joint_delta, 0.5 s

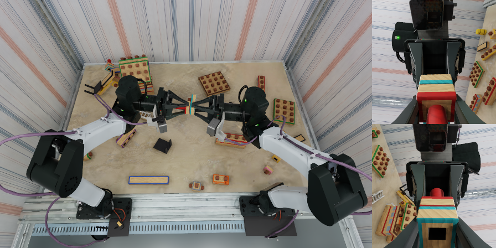R joints 24 75 41 33 -58 -84, 265 -35 281, 14 99 -1, 13 -1 99, 31. L joints -26 91 53 40 73 81, 271 -5 281, -15 -99 0, -13 2 -99, 31. Camera -113 -6 845, 49 0 -87, -2 -100 -1

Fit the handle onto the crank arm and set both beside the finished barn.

R500497499497498499512 L499499499498502499469
